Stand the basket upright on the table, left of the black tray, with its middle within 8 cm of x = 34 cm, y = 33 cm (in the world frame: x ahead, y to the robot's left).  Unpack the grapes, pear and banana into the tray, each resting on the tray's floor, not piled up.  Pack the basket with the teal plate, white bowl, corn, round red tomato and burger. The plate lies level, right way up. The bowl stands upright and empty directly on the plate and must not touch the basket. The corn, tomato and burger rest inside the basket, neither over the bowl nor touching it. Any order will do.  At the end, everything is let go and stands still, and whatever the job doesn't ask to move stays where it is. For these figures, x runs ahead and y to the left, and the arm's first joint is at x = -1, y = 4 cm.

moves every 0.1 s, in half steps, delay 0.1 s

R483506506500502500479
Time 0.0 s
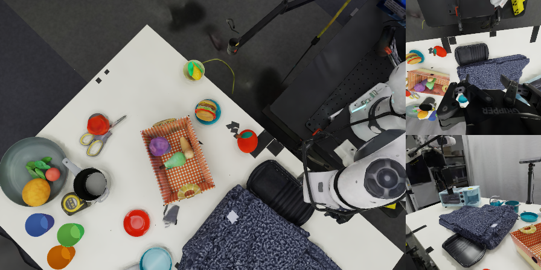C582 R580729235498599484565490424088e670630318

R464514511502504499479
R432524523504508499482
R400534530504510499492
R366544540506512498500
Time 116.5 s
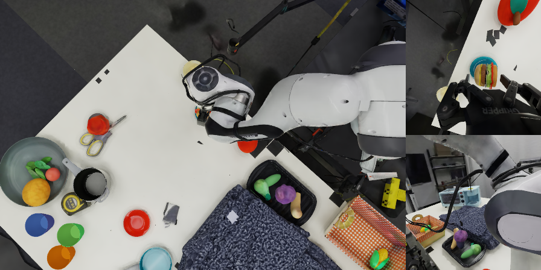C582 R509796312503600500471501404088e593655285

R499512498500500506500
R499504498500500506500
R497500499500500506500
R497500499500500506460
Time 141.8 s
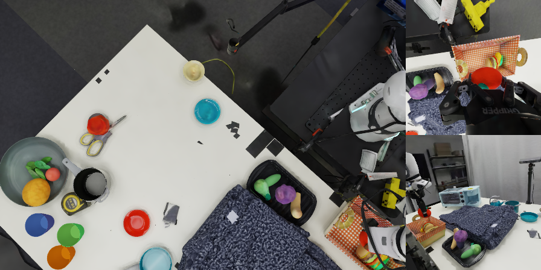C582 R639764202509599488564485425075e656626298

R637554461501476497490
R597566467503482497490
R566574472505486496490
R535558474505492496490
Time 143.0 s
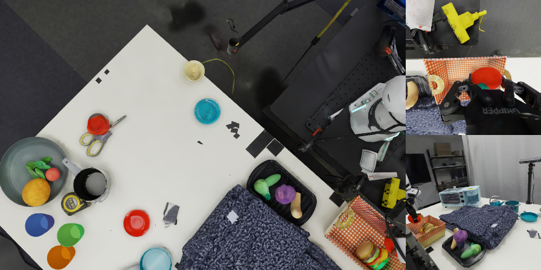C582 R661774198511599488573484434075e656627285

R508510487
R508510487
R508510487
R508510487
R507508489
R505508492
R502504495
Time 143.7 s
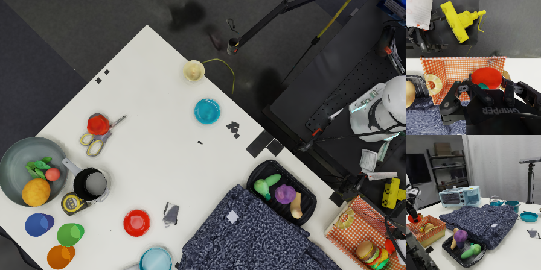C582 R662775196512599489574484435075e656628283

hold
hold
hold
hold
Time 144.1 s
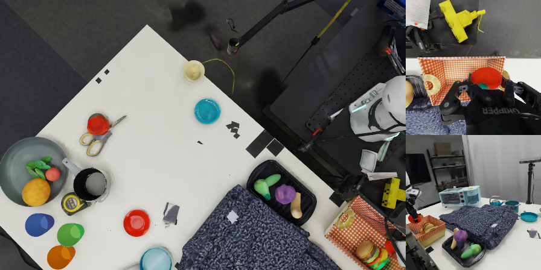C582 R662775196512599489574484435075e656628281

hold
R501520502
R503540501502502499490
R504566501
R503586497
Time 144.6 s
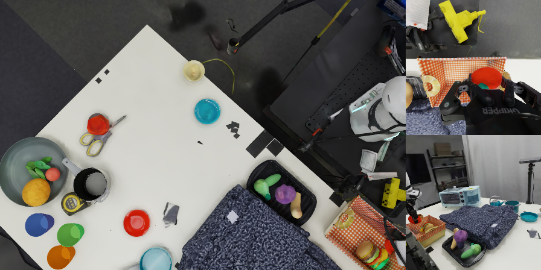C582 R662777196512599490574484435075e655629279

R502594495
R502598493
R504582492
R507566489
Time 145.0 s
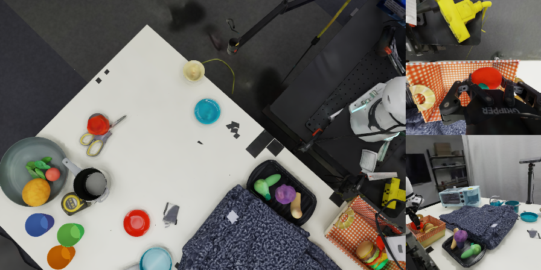C582 R662789197512599490574485434075e654633267

R504550488
R502538487
R500534487
R500532487
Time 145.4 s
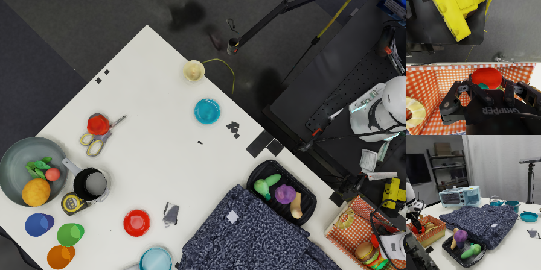C582 R662797197512599491574485435075e652637257

R500532489
R500532489
R499522492
R501512496
